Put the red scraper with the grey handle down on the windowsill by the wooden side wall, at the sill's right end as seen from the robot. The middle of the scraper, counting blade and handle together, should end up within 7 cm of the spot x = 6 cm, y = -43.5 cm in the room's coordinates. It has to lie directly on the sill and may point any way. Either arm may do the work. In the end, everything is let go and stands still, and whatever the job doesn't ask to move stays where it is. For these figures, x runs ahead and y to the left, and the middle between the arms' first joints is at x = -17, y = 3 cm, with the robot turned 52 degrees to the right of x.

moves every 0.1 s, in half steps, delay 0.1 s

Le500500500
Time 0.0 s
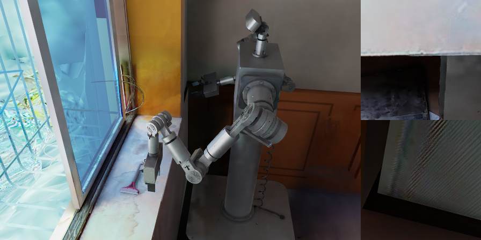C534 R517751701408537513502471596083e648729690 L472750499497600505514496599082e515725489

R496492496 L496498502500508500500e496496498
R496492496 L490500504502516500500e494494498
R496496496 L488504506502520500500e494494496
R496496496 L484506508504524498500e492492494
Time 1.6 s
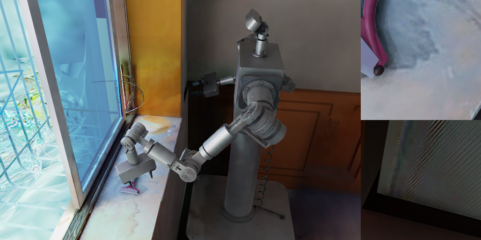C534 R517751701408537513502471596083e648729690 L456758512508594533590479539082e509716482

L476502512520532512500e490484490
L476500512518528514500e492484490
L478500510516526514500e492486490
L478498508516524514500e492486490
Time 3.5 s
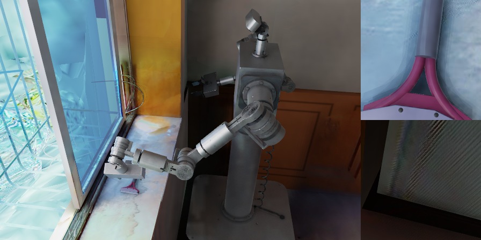C534 R517751701408537513502471596083e648729690 L445758518505582557600499493075e505709478

L504520516500510500482
L504520516500508500495
L502516514500506500500
L504514512500506500500
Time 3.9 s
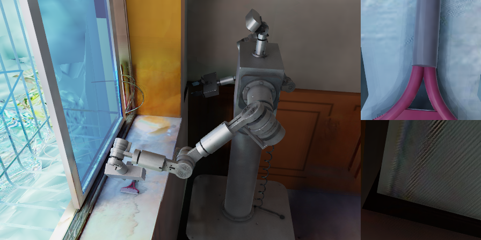C534 R517751701408537513502471596083e648729690 L446763521508582557599499487051e504709479

L502510508500506500500
L502512508
L502510508
L502510508
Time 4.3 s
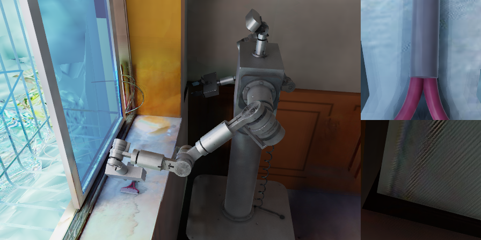C534 R517751701408537513502471596083e648729690 L446765523510582556599500484050e503708481

L502510508500502500500
L502508506
L502508506500502500500
L502508506
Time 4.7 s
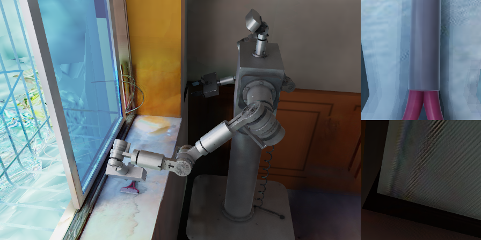C534 R517751701408537513502471596083e648729690 L446767525510582557599500483050e503708482

L502506506
L500504504
L500504504500502500500
L502504504
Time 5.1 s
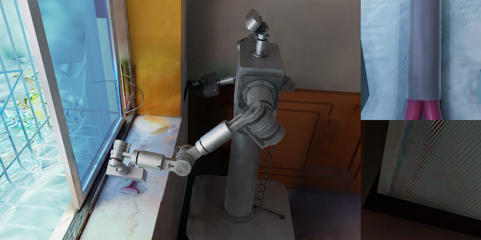C534 R517751701408537513502471596083e648729690 L447768526511582556598499482050e503709482

L502504502
L500504502
L500504504
L502504504
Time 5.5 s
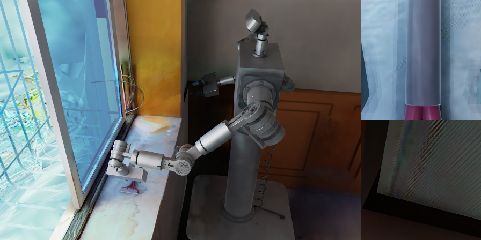C534 R517751701408537513502471596083e648729690 L447769527511582556598500482050e503709483

L502504502500502500500
L500504502
L500504504
L500502504
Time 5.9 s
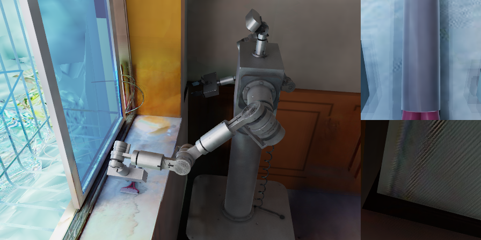C534 R517751701408537513502471596083e648729690 L447770527511582556598499481050e503709483

L500504502
L502504502
hold
hold
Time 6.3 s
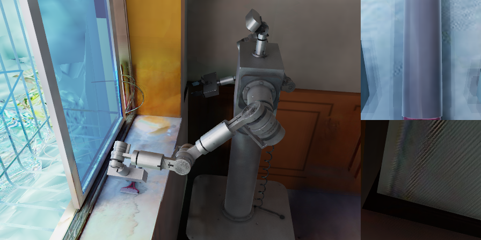C534 R517751701408537513502471596083e648729690 L447771528511582556598500481050e503709484

hold
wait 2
L500500500500502500460
L500500500500502500460
L500500500500500500466
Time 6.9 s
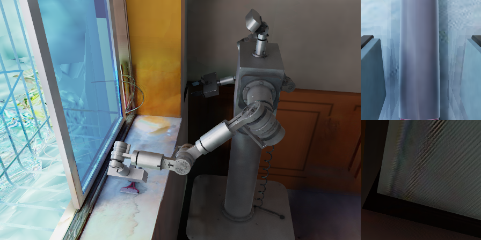C534 R517751701408537513502471596083e648729690 L447771528512582556598499480026e503709484

L500500502500500500483
L500500500500500500484
L500500500500500500484
L500500500500500500484
L500472504
L500446506
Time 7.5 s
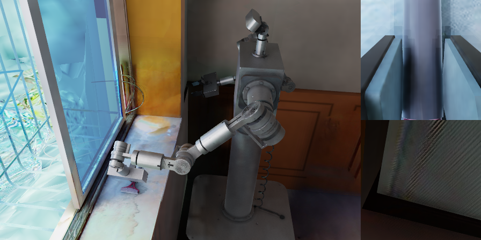C534 R517751701408537513502471596083e648729690 L448770528512582556598499480017e503708484

L500438514
L502438522
L504438530
L506436538
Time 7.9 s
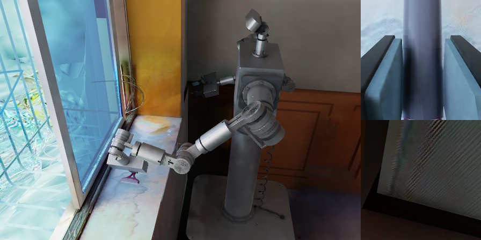C534 R517751701408537513502471596083e648729690 L448757531512582555598499480017e503708485

L506438546
L509438554
L504464532
L500492508
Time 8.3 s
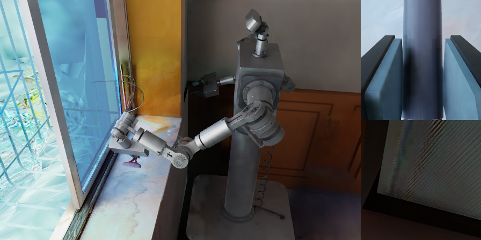C534 R517751701408537513502471596083e648729690 L450744541512582556598499480017e501706490

hold
hold
L500504512e498498506
L498518542498496496490e498498520
L501534582496490494490e498500536
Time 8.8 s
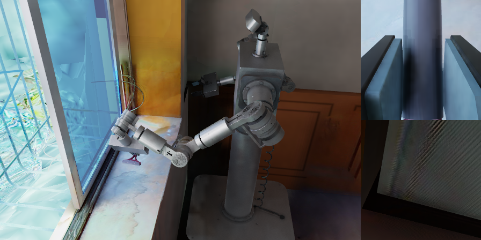C534 R517751701408537513502471596083e648729690 L449745544511582556598499481017e501706492

L507546616494488494490e502502552
L515556642494486494490e505500568
L523556658494484496490e509498576
L534554664496486498490e511496582
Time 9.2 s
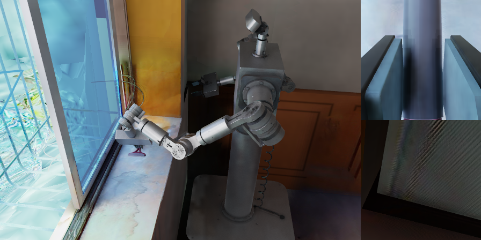C534 R517751701408537513502471596083e648729690 L450755571509584554600494493017e502706504

L540546664498486502490e517494582
L545534656500488504490e521494578
L549522638504492506490e521492568
L543512616506492506490e521494554
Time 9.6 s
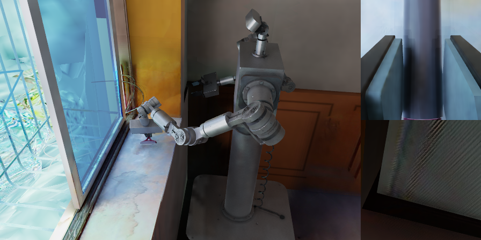C534 R517751701408537513502471596083e648729690 L458764605501584555600496504017e505704521

L535506586506494504490e516494542
L522502550e510498524
L508502516e504500508
L502500504
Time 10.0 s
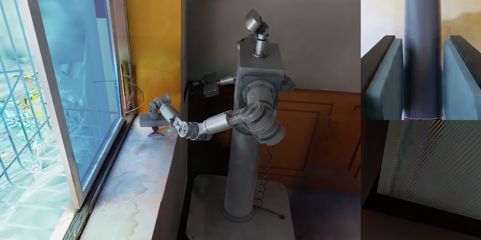C534 R517751701408537513502471596083e648729690 L465765621497582557600498508016e508703529

hold
hold
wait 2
L500504500
L500508500
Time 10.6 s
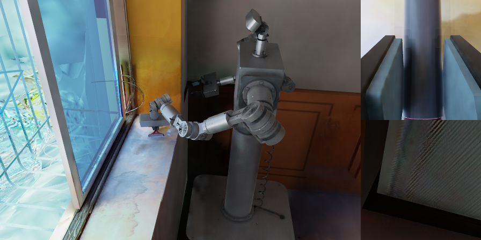C534 R517751701408537513502471596083e648729690 L465766621497582557600498508016e508703529

L500510500
L500508500
L500506500
L500508500
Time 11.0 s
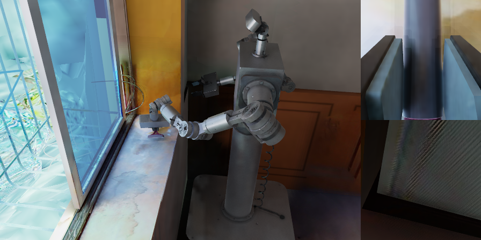C534 R517751701408537513502471596083e648729690 L464767621497582557600498508016e508703530

L502508500
L502506500
L500504500
L500504500
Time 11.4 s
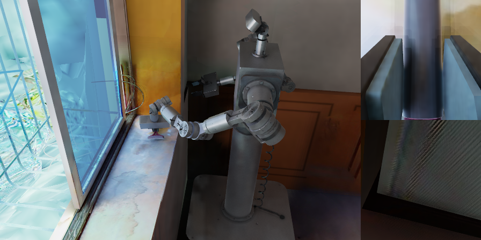C534 R517751701408537513502471596083e648729690 L464769621497582557600498508016e509703530

L500504500
L500504500
L500504500
L500506500
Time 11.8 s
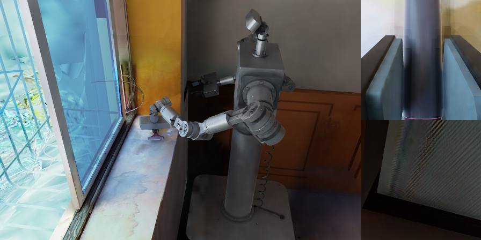C534 R517751701408537513502471596083e648729690 L464770621497582557600498508016e509703530

L500506500
L500504500
L500504500
L500504500
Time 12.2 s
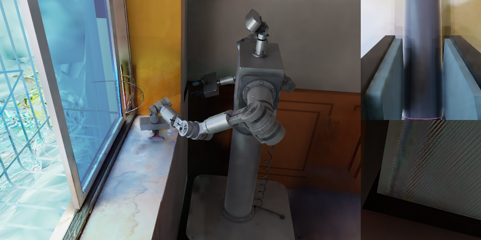C534 R517751701408537513502471596083e648729690 L464771621497582557600498508016e509703530

L500504500
hold
hold
hold
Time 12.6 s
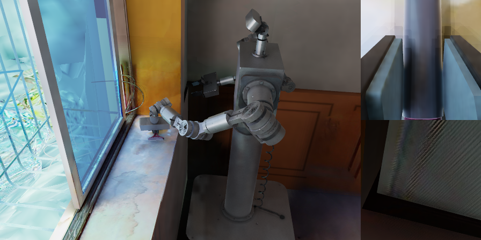C534 R517751701408537513502471596083e648729690 L464771621497582557600498508016e508702530

hold
L500500500500500502540
L500500500500500502540
L502498502500500500540
L500496500500500500536
L502468482500500500519
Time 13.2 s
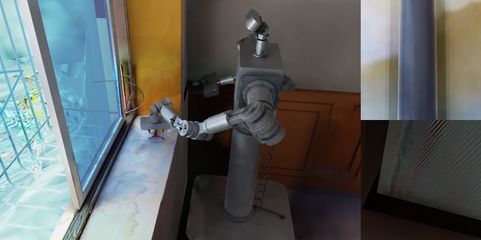C534 R517751701408537513502471596083e648729690 L465771622497582557600498508070e508703529

L504440466500500500505
L500434460
L500432462
L500432462
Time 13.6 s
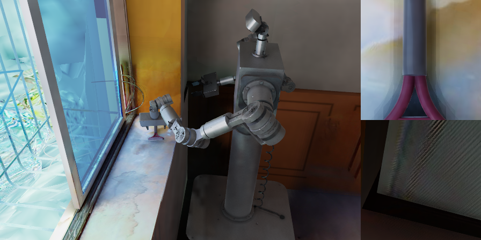C534 R517751701408537513502471596083e648729690 L466759615498582557600498507082e505705520

L502434462e490502466
L500462478e498506484
L498492498
hold
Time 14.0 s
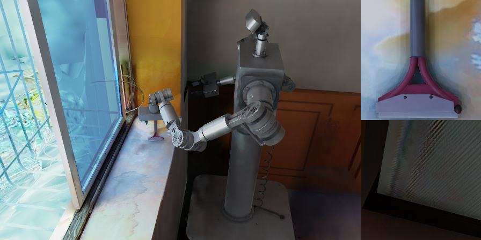C534 R517751701408537513502471596083e648729690 L466748609498582558600498507082e502704515

hold
hold
hold
hold
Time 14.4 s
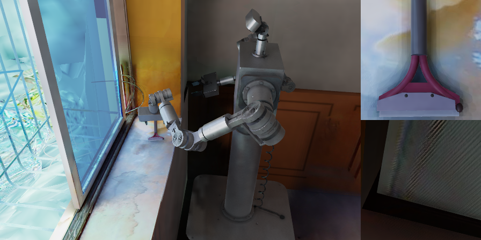C534 R517751701408537513502471596083e648729690 L466748609497582557600498507082e502704515

hold
hold
hold
hold
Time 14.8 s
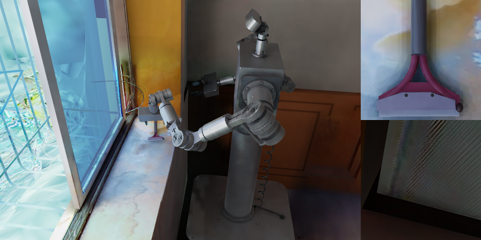C534 R517751701408537513502471596083e648729690 L466748609497582557600498507082e502704515

hold
hold
hold
hold
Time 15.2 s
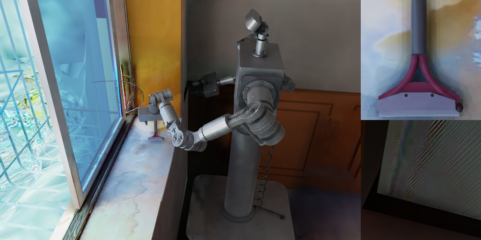C534 R517751701408537513502471596083e648729690 L466748609497582557600498507082e502704515

done
